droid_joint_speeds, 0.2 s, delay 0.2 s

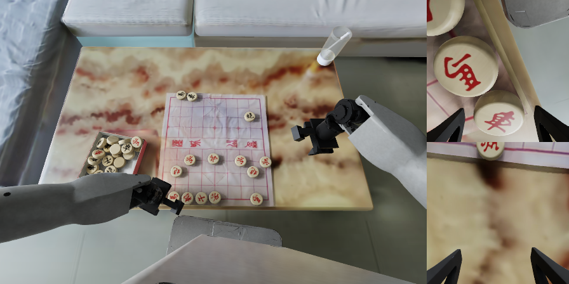R joints -26 -52 50 102 25 -25 80, 468 -225 139, -8 13 -99, 97 23 -4, 67. L joints 15 69 -75 -118 -27 39 46, 225 275 19, 2 2 -100, -96 29 -1, 67. Torso joints -485. Base. Head 8 68. Camera 154 66 822, 37 5 -93, 15 -99 0

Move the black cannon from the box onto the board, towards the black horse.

[0.00, 0.00, 0.00, 0.00, 0.00, 0.00, 0.00, 0.24, 0.04, 0.08, 0.02, -0.13, 0.00, 0.00, 0.11, 0.24, 0.000, 0.000, 0.000, 0.00, 0.00, 0.00]
